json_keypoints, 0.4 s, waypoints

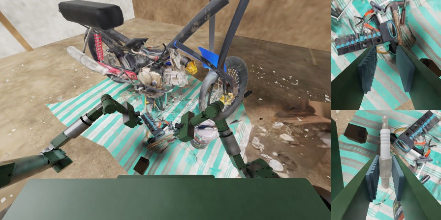R 472 -60 285, 10 48 -87, 98 -18 1, 17. L 571 177 263, 14 -40 -91, -95 -33 0, 26. Base. Camera 141 2 911, 64 0 -77, 0 -100 0
{"right": {"points": [460.3, -117.3, 389.4, 453.9, -56.3, 284.6, 489.9, -63.0, 284.9]}, "left": {"points": [555.0, 225.5, 372.0, 549.4, 169.7, 263.4, 593.0, 184.8, 263.3]}, "base": [0.0, 0.0, 0.000]}

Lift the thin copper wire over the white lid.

{"right": {"points": [460.5, -117.5, 389.3, 462.3, -58.1, 284.5, 482.0, -61.7, 284.7]}, "left": {"points": [554.8, 225.5, 372.0, 549.3, 169.6, 263.5, 593.0, 184.6, 263.4]}, "base": [-3.4, -19.6, -0.031]}
